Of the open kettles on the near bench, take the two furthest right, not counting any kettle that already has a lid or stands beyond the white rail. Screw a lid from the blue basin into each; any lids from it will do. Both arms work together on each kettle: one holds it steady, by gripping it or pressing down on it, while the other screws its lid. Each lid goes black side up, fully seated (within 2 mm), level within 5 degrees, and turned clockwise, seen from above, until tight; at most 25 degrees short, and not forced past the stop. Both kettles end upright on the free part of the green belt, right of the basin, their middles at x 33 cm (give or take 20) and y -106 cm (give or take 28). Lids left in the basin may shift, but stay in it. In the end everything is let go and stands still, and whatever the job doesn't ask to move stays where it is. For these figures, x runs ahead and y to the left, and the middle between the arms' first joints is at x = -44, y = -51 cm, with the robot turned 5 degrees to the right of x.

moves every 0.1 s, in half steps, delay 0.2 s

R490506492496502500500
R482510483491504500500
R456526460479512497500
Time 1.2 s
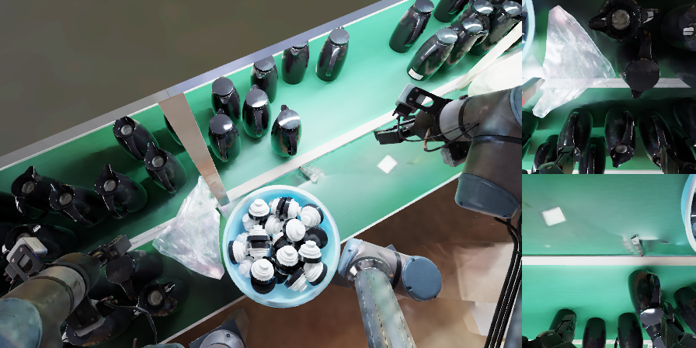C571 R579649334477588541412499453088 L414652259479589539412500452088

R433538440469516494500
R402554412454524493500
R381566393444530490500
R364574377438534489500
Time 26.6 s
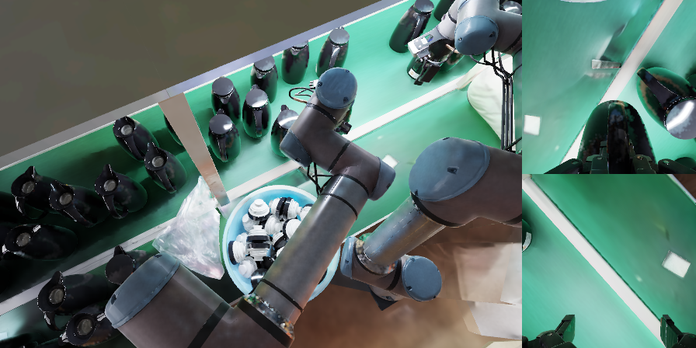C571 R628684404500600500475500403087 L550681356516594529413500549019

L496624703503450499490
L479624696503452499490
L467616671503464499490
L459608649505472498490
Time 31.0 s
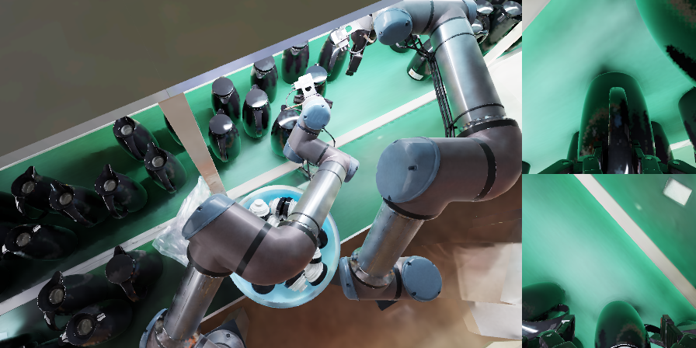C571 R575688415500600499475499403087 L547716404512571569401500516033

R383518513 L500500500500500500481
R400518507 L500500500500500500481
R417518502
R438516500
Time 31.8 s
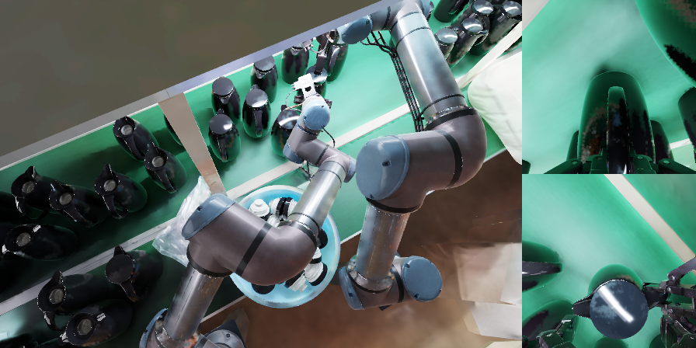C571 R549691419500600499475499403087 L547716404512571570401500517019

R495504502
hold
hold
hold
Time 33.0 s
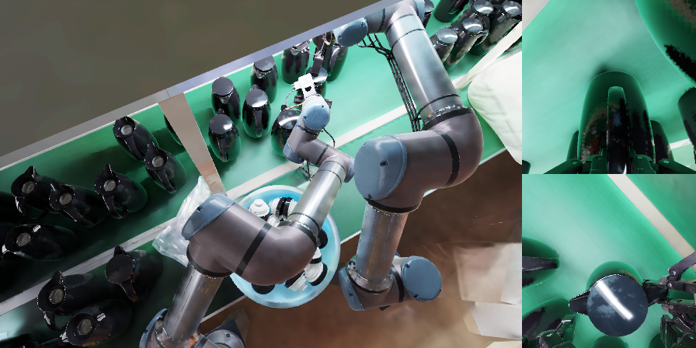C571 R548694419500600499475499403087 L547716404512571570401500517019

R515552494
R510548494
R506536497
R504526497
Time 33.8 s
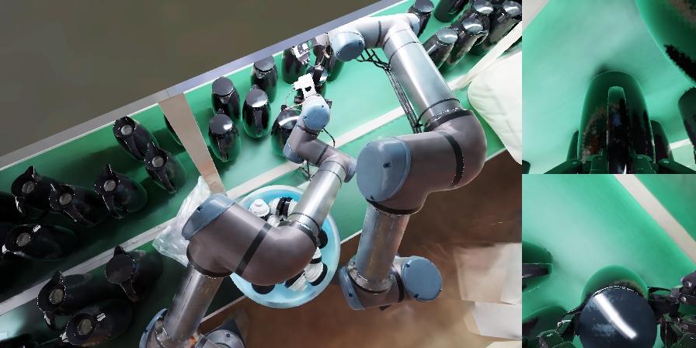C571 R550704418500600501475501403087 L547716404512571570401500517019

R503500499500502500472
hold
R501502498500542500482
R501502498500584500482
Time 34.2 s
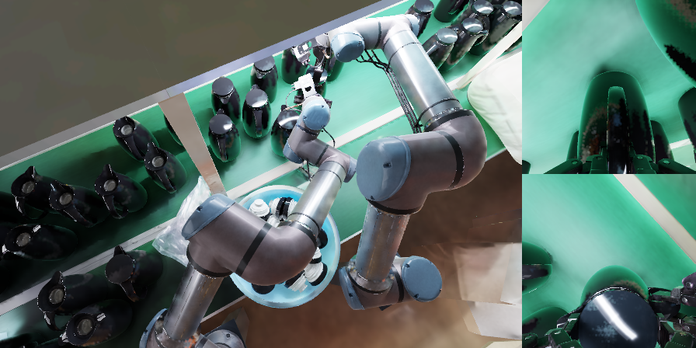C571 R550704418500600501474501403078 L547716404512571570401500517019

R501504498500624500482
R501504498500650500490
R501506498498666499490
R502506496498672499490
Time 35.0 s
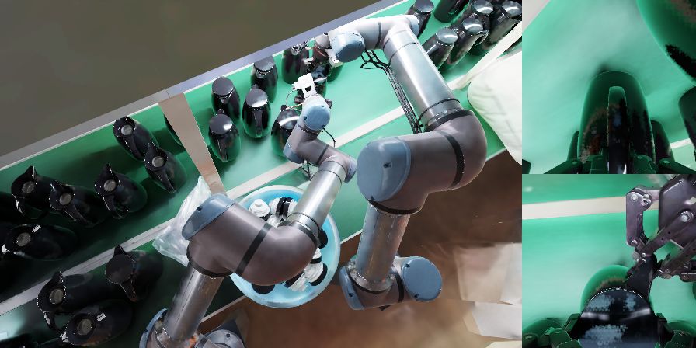C571 R550705417501600500405501468078 L547716404512571570401500517019

R498502499500682500490
R500502500500684500490
R500504500500686500490
R500508500499688502490
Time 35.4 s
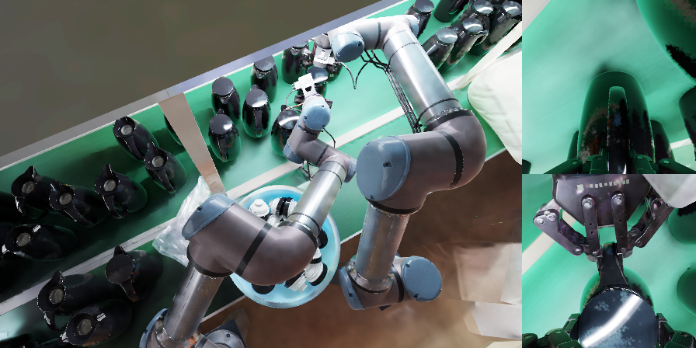C571 R550705417501600500408501539078 L547716404512571570401500517019

R500506500500646500490
R498506499500606500490
R500506500500566500490
R500504500500534500490
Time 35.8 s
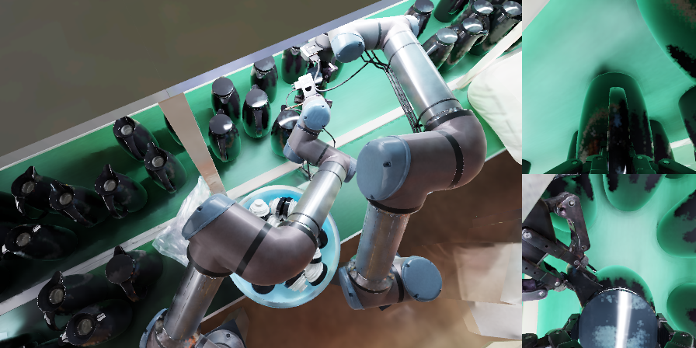C571 R550705417500600500447501585078 L547716404512570570401500517019

R500504500500516500490
R500502500500508500490
R501502498500540500490
R501502498500574500490
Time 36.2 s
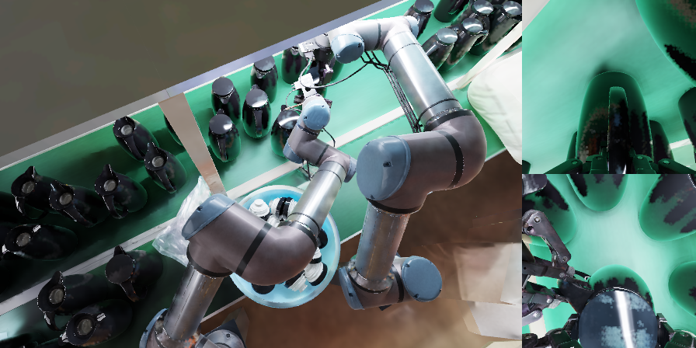C571 R550706417500600500473500596078 L547716404512571570401500517019

R501502498499606502490
R501502498499628502490
R498502499499604502490
R498502499498572499490
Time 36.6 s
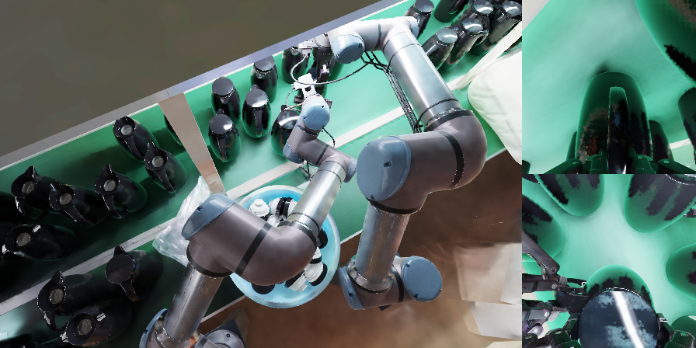C571 R550706417500600500492500600078 L547716404512571570401500517019

R496500498498540499490 L505500498
R496500500500520500490 L505500498
R496500500500508500490 L504500500
R496500498
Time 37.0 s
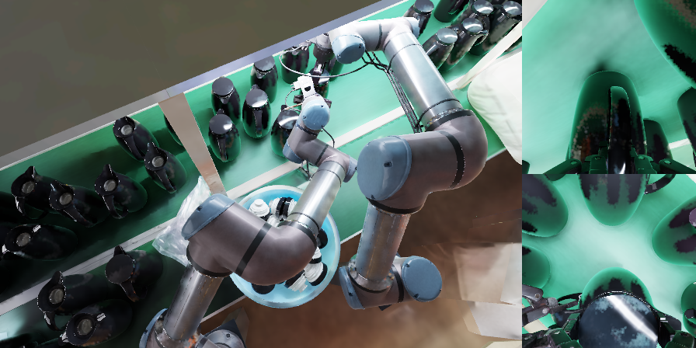C571 R550706417500600500534500594079 L547716404512571570401500516021

R496500498
R496500498
R496500498
R496500498
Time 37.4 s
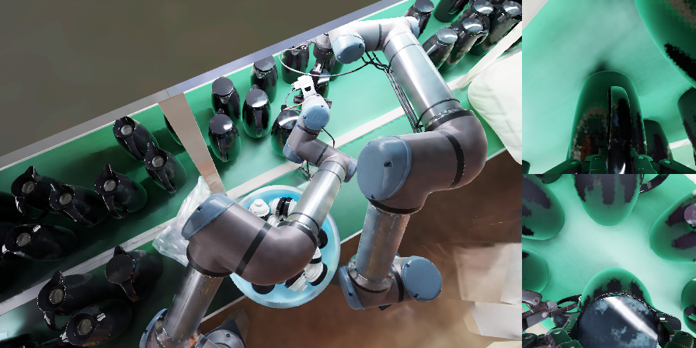C571 R550706417500600500537500593078 L547716404512571570401500516021

R496500498
R496500498
R496500498
R498500499
R502500501
R502498501499498502514
R502496501499498502510
R500484500499498502510 L503498499500500500523
R500474500500498500510 L501496498500500500523
R501450498500498500509 L499490493500500500523
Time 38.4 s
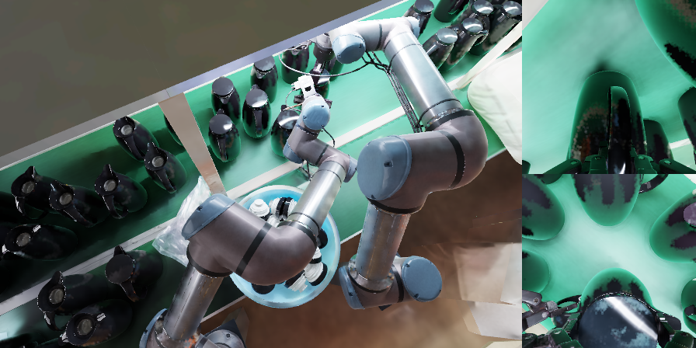C571 R550706418500600500537500593078 L547716404512571570401500517021

R503430499 L498482487500500500524
R506416497 L496466475500500500515
R511410497 L493452462
R511422497 L492434452
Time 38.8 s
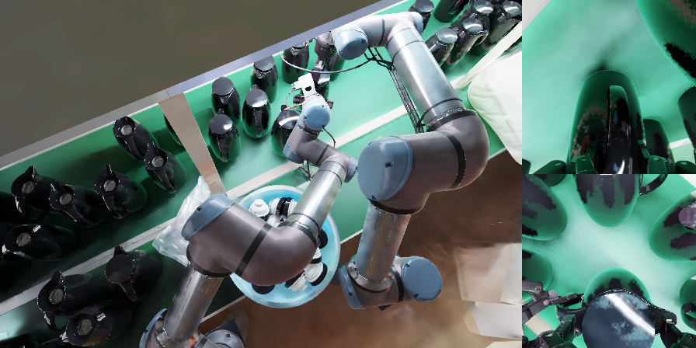C571 R551701417500600499537501593087 L547715404512570570401500517044

R510434499 L490420444
R507454499 L490414444
R504470500 L490410447
R502480501 L492424457
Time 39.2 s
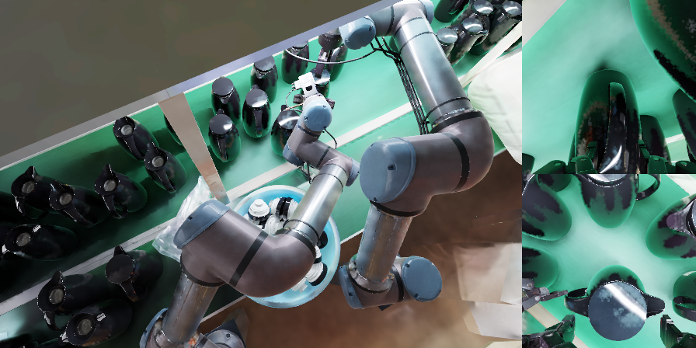C571 R552692417500600499537501593087 L546708399512570570401500517044

R500488500 L494438465
R500492500 L495460477
L497476485
L499488490
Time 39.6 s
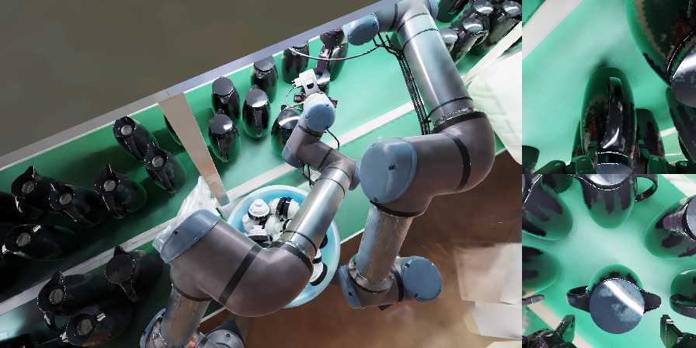C571 R552690417500600499537501593087 L546699394512570570401500517044

L498494495
L499496497
L499498497
hold
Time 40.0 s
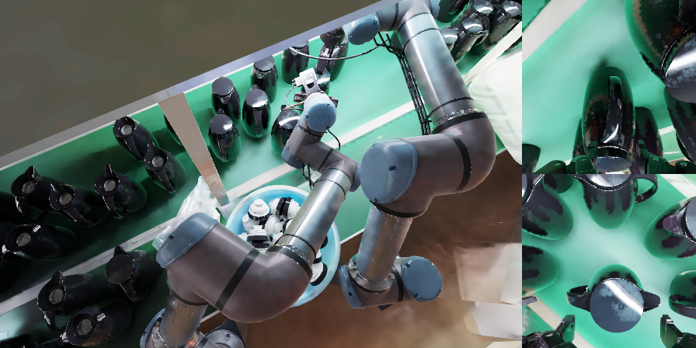C571 R552689417500600499536501593087 L545696392512570570401500517044

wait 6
L498496487499504502500
L495492477499508502500
L487478440497518501540
L479464409495528502540
L469448369495540502540
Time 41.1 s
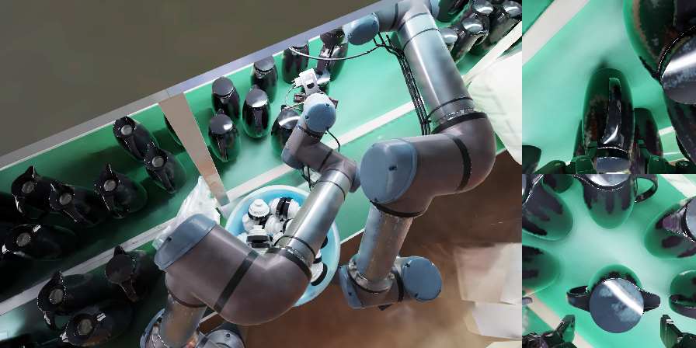C571 R552689417500600500536501593087 L545696391512571569402500518044

L461438339492548502540
L452436318492550502528
L442438306492550502512
R504498489500496500500 L429448301493544505500
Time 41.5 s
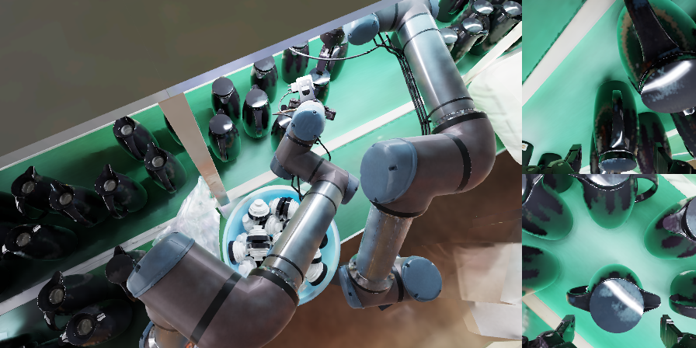C571 R552689417500600499536501593087 L543691379520572566404500530075

R507496474500490500500 L418456300493540505500
R520490435500478500500 L408466301493534505500
R531484403500468500500 L403472303493530505500
R545478360500454500500 L399476303493526505500
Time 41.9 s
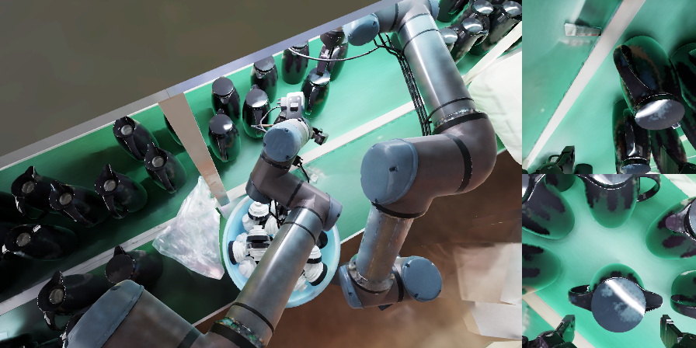C571 R553689416500600499535501593087 L535684356532575558412500548087

R554474331500444500500 L397478302492524507500
R549476308500438500500 L397480302492524507500
R539478296501434498500 L395480301492524507500
R516484288503432499500 L394482302492524507500
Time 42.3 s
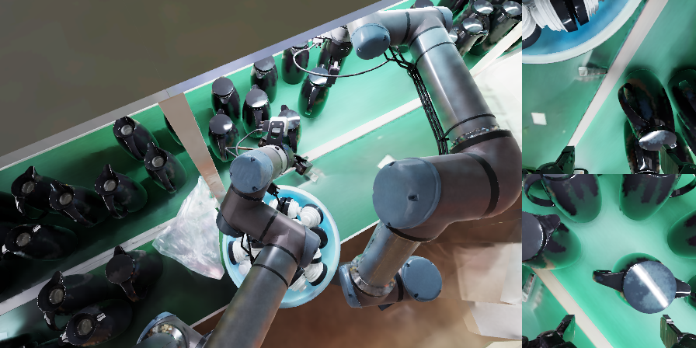C571 R557687401500600499518501598087 L522680330537578551420499559087

R495490285503430499500 L393482304493524505500
R474494282502430501500 L385486311492522507500
R458498281500430500500 L375488320492520507500
R450500281500430500500 L360494332492518507500
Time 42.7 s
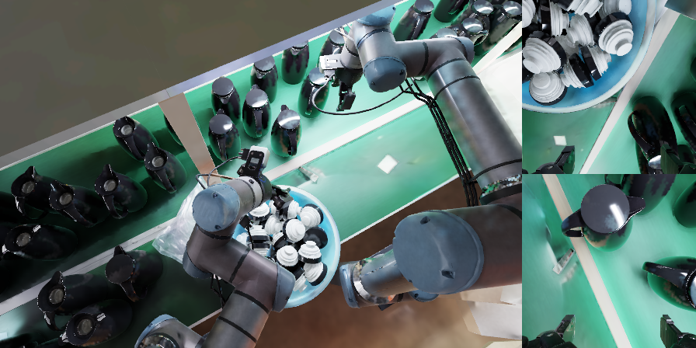C571 R560684379500600499494501600087 L511677309539580545425499566087

R442502281500430500500 L347500343493518508500
R435504282500432500500 L334504354493516508500
R430508283500436500500 L327506359492516510500
R421510287500440500500 L322508363492514510500
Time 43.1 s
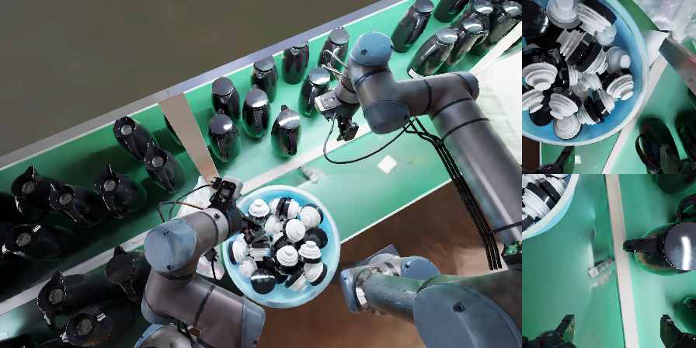C571 R554684349500600500461500592087 L493676285540583539432499573087

R414514291500444500500 L319508364492514510500
R409516292500446500500 L318508366492514510500
R405518295500448500500 L317506368493514508500
R402518296500450500500 L319504368493514508500
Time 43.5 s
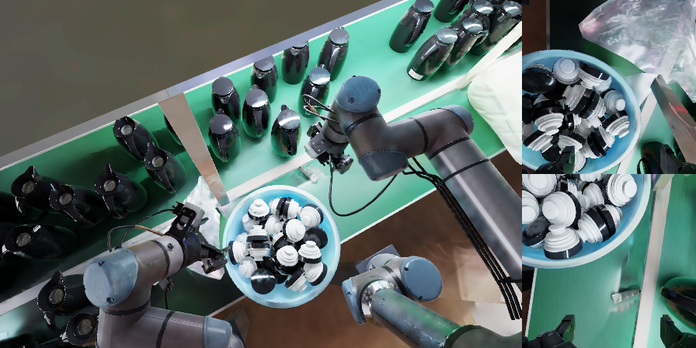C571 R544685324500600500439500579087 L471677269539586533436499577087

R402518296500450500500 L319504368493514508500
R401518295500450500500 L319504368493514508500
R401518295500450500500 L317504368493514508500
R400518296500452500500 L317504368493514508500
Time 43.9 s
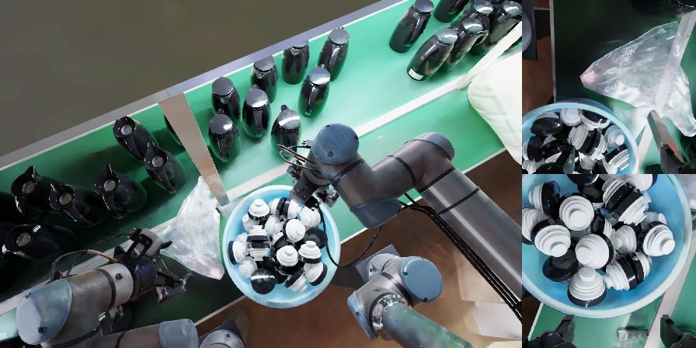C571 R532687299500600500423500564087 L448678253537588528441499581087

R401518297500452500500 L317506368493514508500
R406526309500456500500 L317508368493514508500
R410534318500462500500 L317510368493512508500
R419550341500470500500 L322516375493512508500
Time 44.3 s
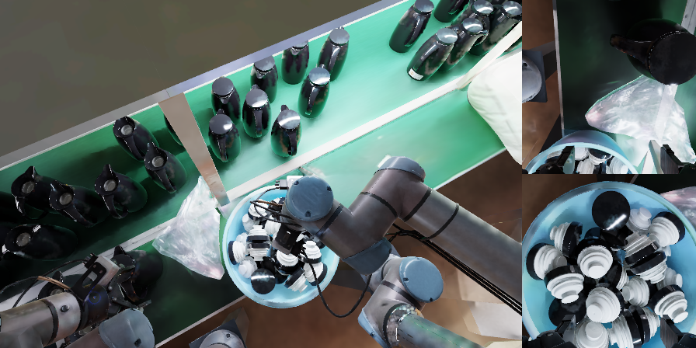C571 R520689275500600500412500547087 L426679238535591523446499584087

R426564361500480500500 L327524380494510506500
R437570386500488500500 L332536390497506505500
R448576403500494500500 L339546398
R461564426 L343554404
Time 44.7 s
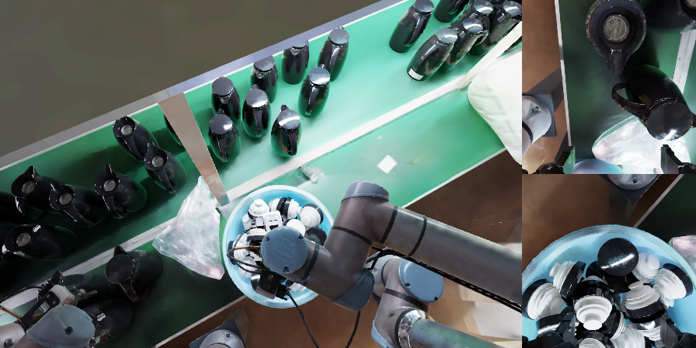C571 R510693257500600500406500535087 L407680225533592520450500586087

R471554445 L346560411
R483536465 L357560419
R491522479 L368556425
R495512488 L393546441
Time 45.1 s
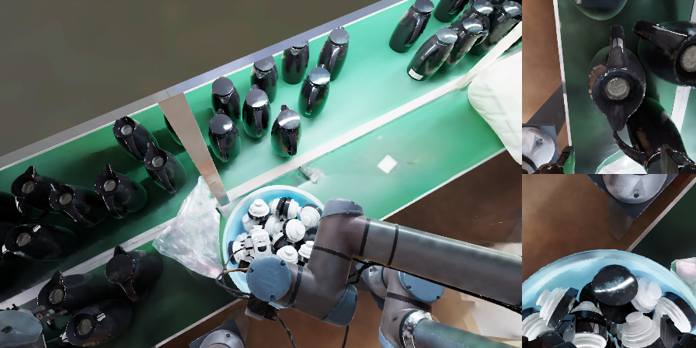C571 R504702245500600500406500533087 L386687211532593519451500587087

R498508495 L416536454
R499504497 L446524470
L467514482
L481508489
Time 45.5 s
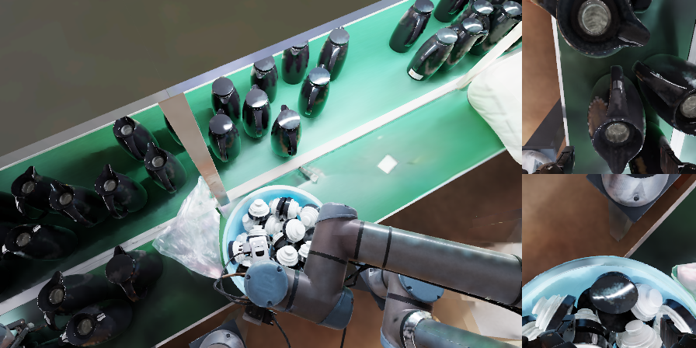C571 R503704243500600500406500533087 L373692204532593519451500587087

L489502494
L494500499
L496500500
hold
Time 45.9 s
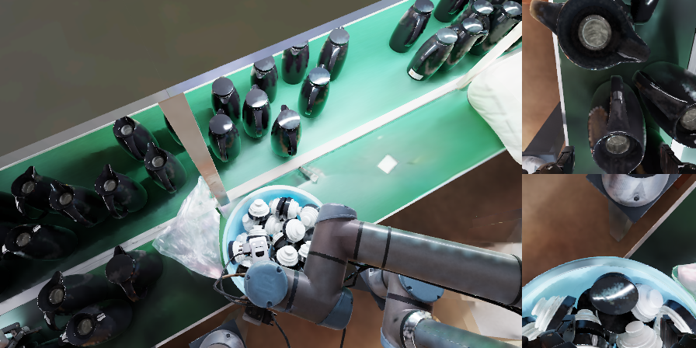C571 R503704243500600500406500533087 L369694202532593519451500587087

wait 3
R500506500494500503500 L500504500
R500514500487500507500 L498510499
R499534497472500514500 L495526497497500501460
R500552496456500522500 L491540495497500501460
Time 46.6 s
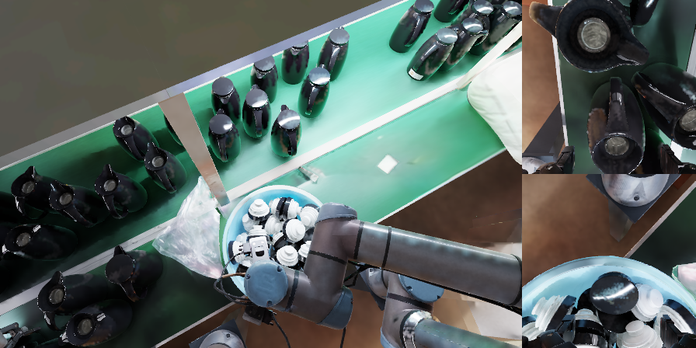C571 R503704243500600500406500533087 L369694202532593519451499587087

R499570493443500528500 L488558493497498501460
R499582490436500533500 L483568493496498503490
R496582486441500532500 L485576494496496503465
R494576485451500528500 L485580494496496503480
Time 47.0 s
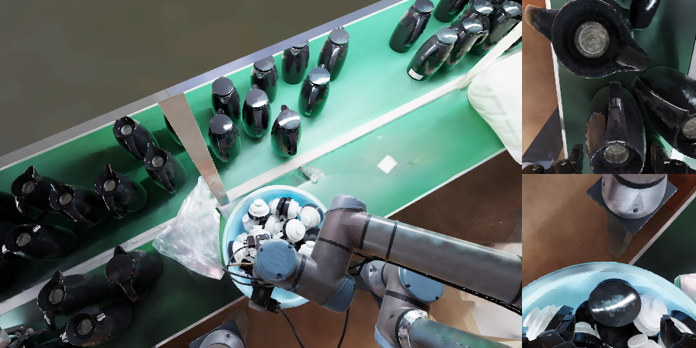C571 R503710243493598483406499533087 L367698202532593518451500587063

R492566482466500520500 L492580498497498501489
R492558482480500512500 L500580500497498501489
R492548482489500508500 L507574504
R491542484494500503500 L512568507
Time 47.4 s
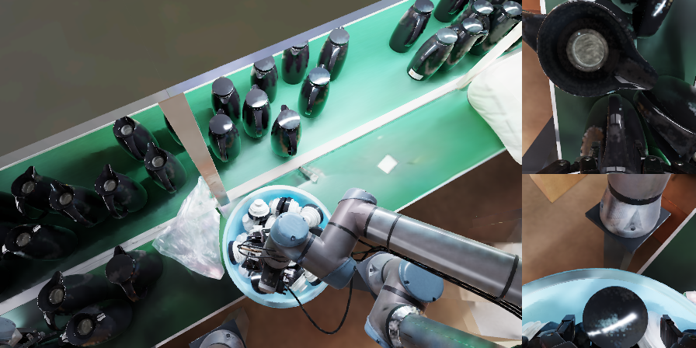C571 R503719241482591463406495534087 L365707201530594517450500587036

R493532487 L514556508
R495524488 L515544506
R498514492 L511530504
R498508495 L508520502
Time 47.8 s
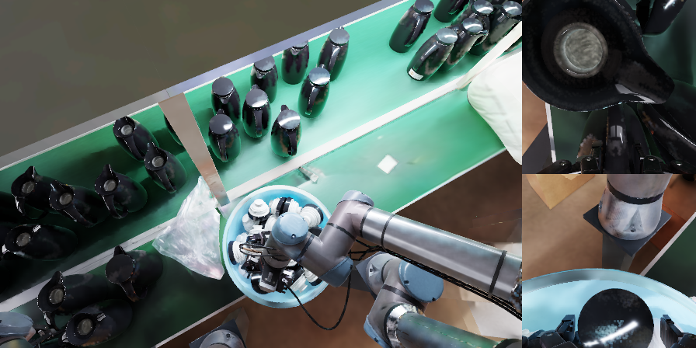C571 R502724240480589460406494534087 L366714202530594517450500586036

R499504497500500500472 L506512501500500500464
R499504497500502500472 L504508500500502500464
R499502497500500500472 L504504500500500500464
L504504500
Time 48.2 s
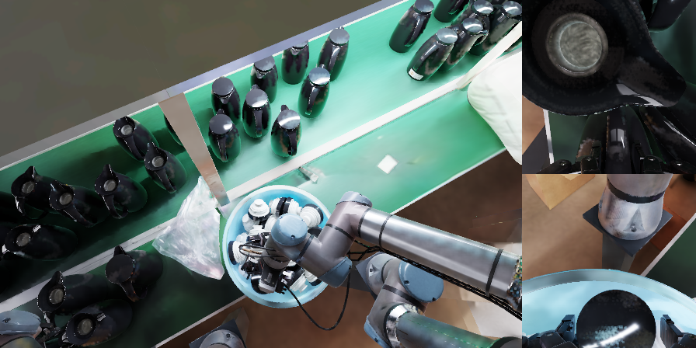C571 R502725239480589459406494534087 L367717202530594517450501586036

R501502498500500500482 L502502501500500500480
R501502498500500500482 L502502501501500498481
R501502498500500500482 L502502501501500498481
L502502501501500498481
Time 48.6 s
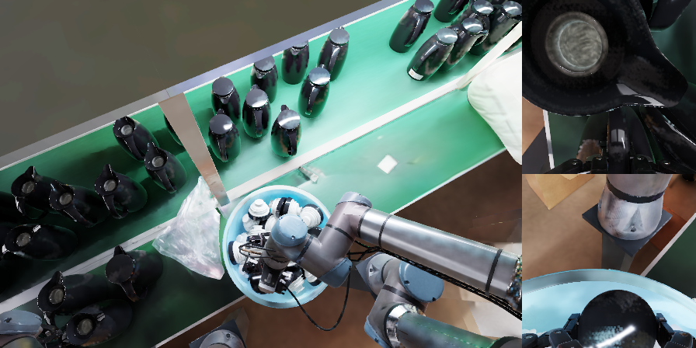C571 R501726239480589460406494534078 L367718202529594517450500586019

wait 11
R502494501 L504494500
R504488502 L504486500
R505468507 L512454500
R507448513 L518424501
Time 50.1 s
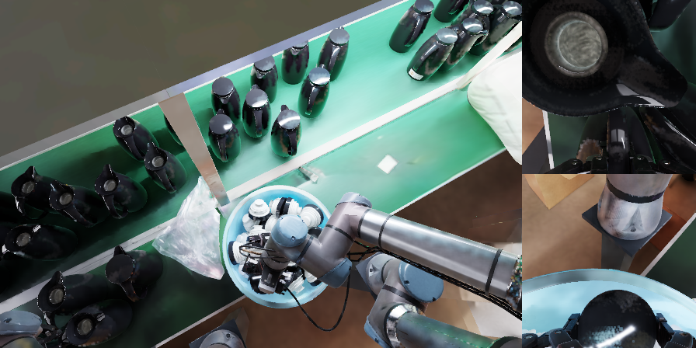C571 R501726238480589460406494534078 L367718202530594517450500586019

R509412525 L530370503
R515382535 L543330505
R524352556503500499490 L568300510500498500490
R532332575505498498490 L590284515
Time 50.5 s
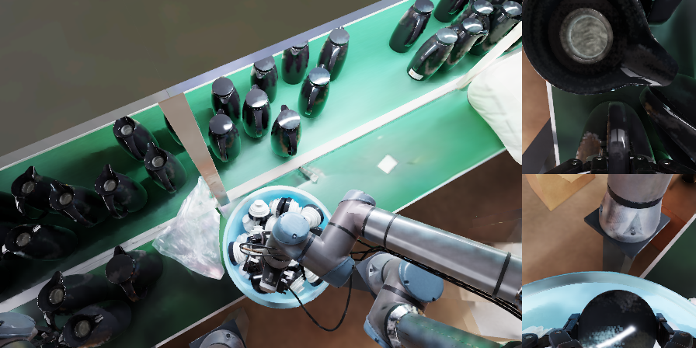C571 R502720240480589459406495534078 L369710202530594517450501586019

R548340608513498493490 L624292527500494500490
R559352637521498491490 L655304537500494500490
R574380673531498485490 L686336557502492501490
R585404702537498482490 L708364571502492501490
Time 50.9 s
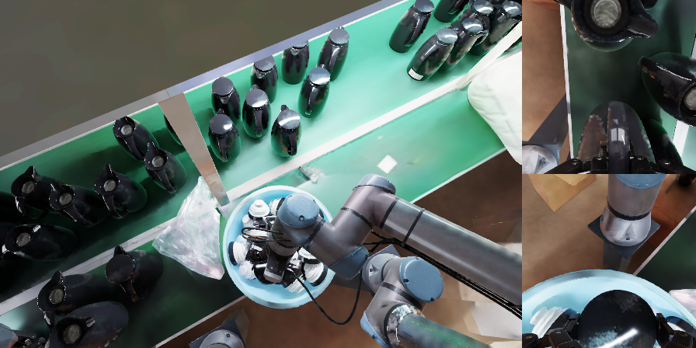C571 R505705246481590460406495534078 L377689204530594517449501586019

R592424722544498478490 L721400592502492501490
R598436737547498476490 L729432606500494500490
R605446736547498476490 L732456621500494500490
R613452735545498477490 L732474630500494500490
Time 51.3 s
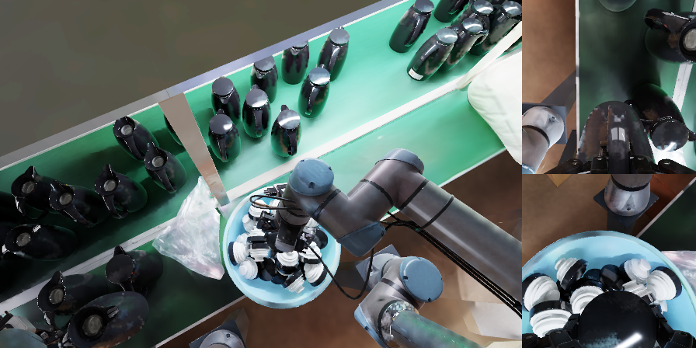C571 R515690271488596475405496532078 L402668213529594518446500584019

R627460718537498482490 L734484635501494498490
R639468704529500484490 L734488640501492498490
R658476683519500490490 L735492641501492498490
R669484666513500493490 L735494641501490498490
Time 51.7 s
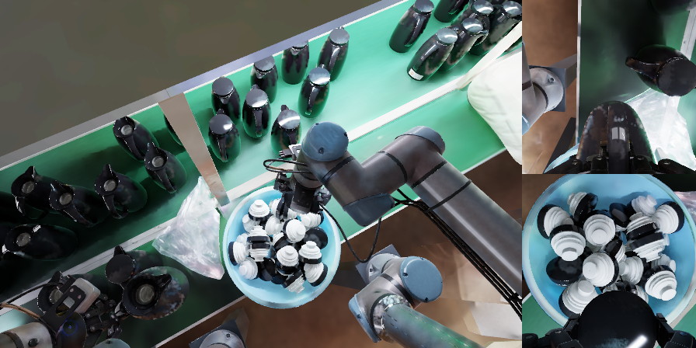C571 R528685299497600493405499531078 L430664229528594519444500583019

R679488656506500497490 L737496642501490498490
R684492647 L737496642501490498490
R686496643 L734496647501488498490
R688496640 L731498652501488498490
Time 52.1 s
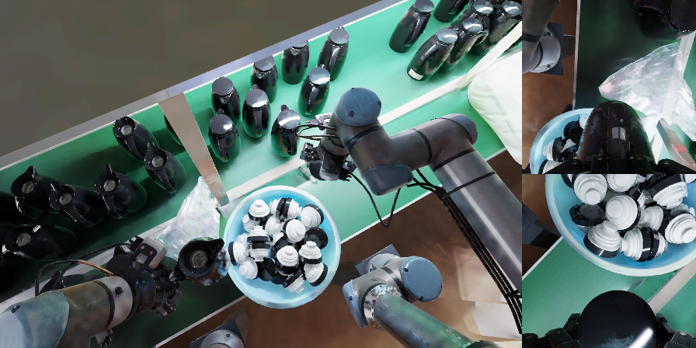C571 R547683320500600499405500531078 L458664247527594519441500581019

R688496640 L719502666501488498490
R690496641 L710500679503488499490
R690496641 L696502695503490499490
R690496641 L685504707503490499490
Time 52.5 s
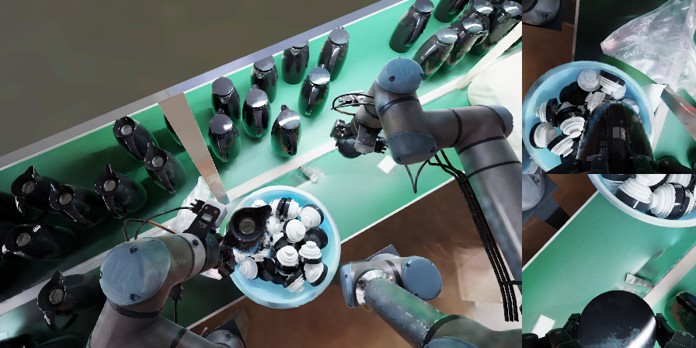C571 R569683337500600499405501531078 L484664266527594521437501578019

R690498641 L676506715501490498490
R690498641 L670508722501488498490
R690498641 L667512724500488500490
R690498641 L666516726500488500490
